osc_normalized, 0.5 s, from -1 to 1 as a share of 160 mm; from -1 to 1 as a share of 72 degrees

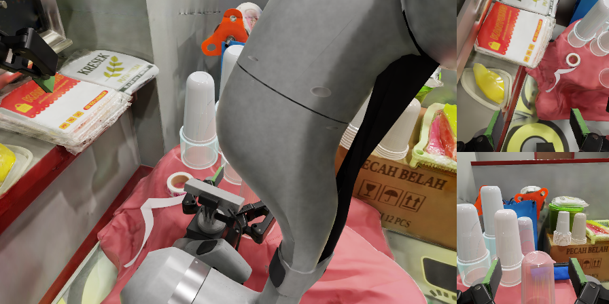R 374 -23 192, 91 -42 3, -42 -91 0, 88. L 349 296 392, 49 -1 -87, -1 -100 1, 87. Camera -72 22 668, 73 -2 -68, 0 -100 3

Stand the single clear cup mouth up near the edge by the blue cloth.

[-0.009, -0.001, -0.305, 0.002, 0.005, -0.005, -1.00, 0.000, 0.000, 0.000, 0.000, 0.000, 0.000, -0.99]
